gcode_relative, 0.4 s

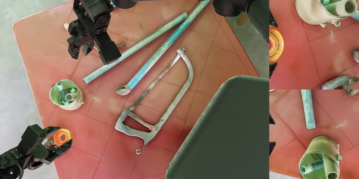R 514 -51 178, 22 26 -94, 24 92 31, 28. L 389 183 65, 0 -58 -82, -100 0 0, 58. Camera 169 61 836, 18 -21 -96, -75 -66 0

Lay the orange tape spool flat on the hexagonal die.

T1 G91 G1 X0.0 Y0.0 Z0.0 A0.0 B0.0 C0.0 S28.3
T2 G91 G1 X10.4 Y34.6 Z-1.0 A0.0 B0.0 C0.0 S33.1
